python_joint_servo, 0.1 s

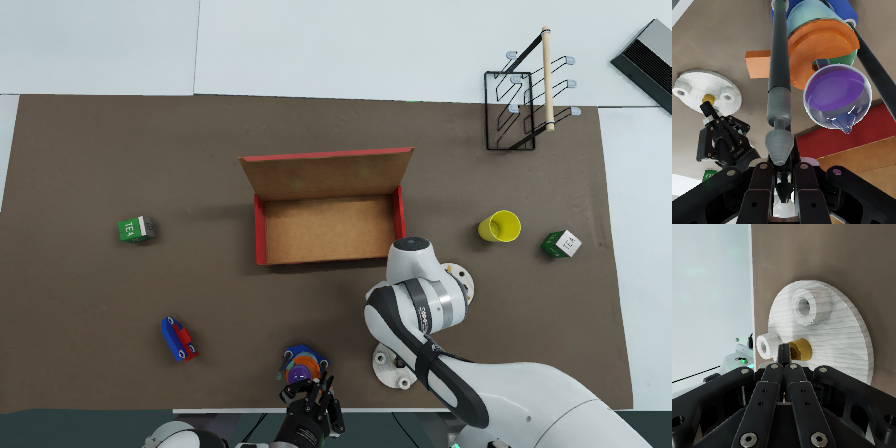R joints 18 16 11 -126 17 93 -72, 247 -167 34, -79 -5 -61, 61 3 -79, 0. L joints -60 -30 -5 -159 31 156 129, 249 12 174, 45 -31 -84, 58 82 1, 13. Camera 458 11 882, 15 -2 -99, 1 -100 2
right.servo_j([0.310, 0.273, 0.184, -2.199, 0.304, 1.630, -1.256])
right.gripper.move(0.000)
left.servo_j([-1.039, -0.525, -0.096, -2.776, 0.545, 2.731, 2.247])
left.gripper.move(0.013)

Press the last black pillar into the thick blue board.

right.servo_j([0.312, 0.286, 0.182, -2.208, 0.299, 1.657, -1.258])
left.servo_j([-1.036, -0.501, -0.089, -2.812, 0.549, 2.738, 2.243])
left.gripper.move(0.000)
